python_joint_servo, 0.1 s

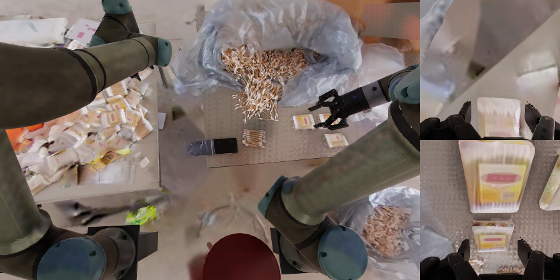R joints 42 -71 116 -102 -66 -147, 424 -408 38, -3 65 -76, -100 -4 0, 66. L joints 73 -53 91 -129 -90 -67, 673 239 1, 0 0 -100, -78 62 0, 71. Camera 79 5 762, 35 -3 -94, -4 -100 2
right.servo_j([0.725, -1.246, 2.028, -1.781, -1.147, -2.567])
right.gripper.move(0.066)
left.servo_j([1.282, -0.931, 1.593, -2.249, -1.578, -1.172])
left.gripper.move(0.071)

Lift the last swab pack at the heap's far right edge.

right.servo_j([0.712, -1.306, 1.975, -1.669, -1.154, -2.579])
left.servo_j([1.282, -0.921, 1.600, -2.265, -1.579, -1.172])
left.gripper.move(0.072)
